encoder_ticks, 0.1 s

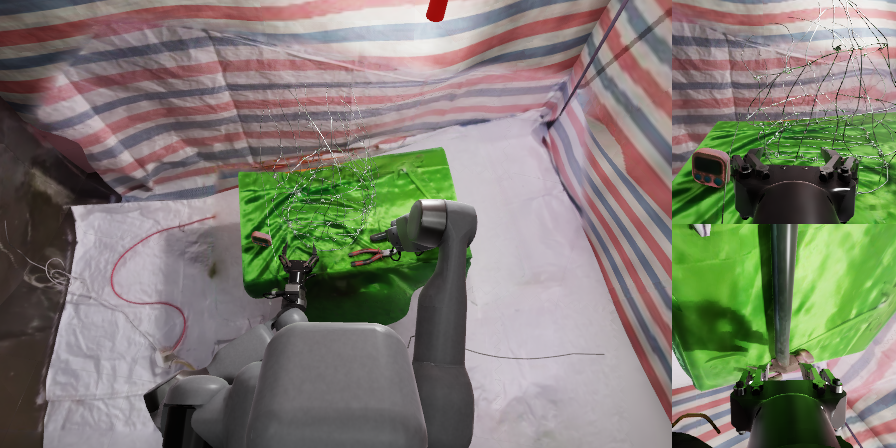R joints 38 83 -146 82 66 -39 3, 590 -384 59, 46 -54 -70, 89 31 35, 47. L joints 61 -61 23 -102 -29 -3 -51, 488 92 89, 96 -2 -26, -2 -100 0, 86. Camera 67 -32 1264, 38 0 -92, 1 -100 0
2486,2989,385,2976,2796,1609,2077,47,2743,1350,2314,888,1722,2014,1473,86

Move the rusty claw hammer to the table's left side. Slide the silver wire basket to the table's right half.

2446,2990,378,2927,2786,1619,2071,46,2711,1333,2304,930,1704,2014,1497,88
